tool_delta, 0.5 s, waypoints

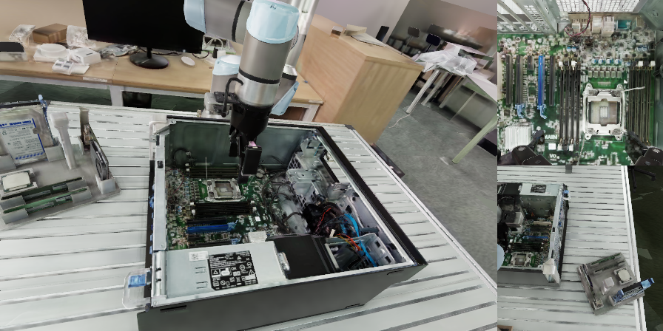R 62 375 429, 1 100 -5, -24 6 97, 86. Camera 506, 15 63 76, 97 -23 0

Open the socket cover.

R521529590500500500501
